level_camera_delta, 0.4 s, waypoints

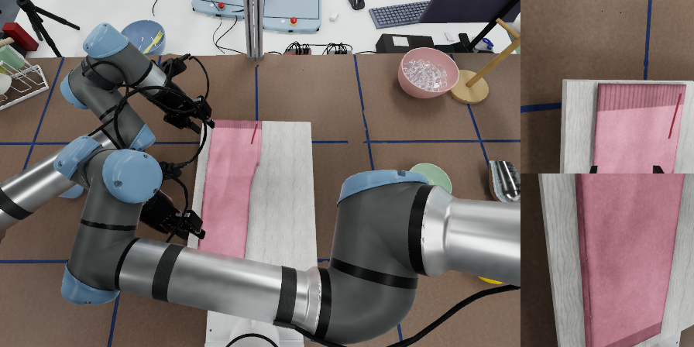R -171 638 69, 45 83 -33, 87 -49 -2, 52. L -167 641 379, 50 85 -14, 87 -50 4, 52. Camera 797, 0 94 34, 100 0 0

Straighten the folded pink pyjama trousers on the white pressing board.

R646463524517497529500 L539485528480433522492
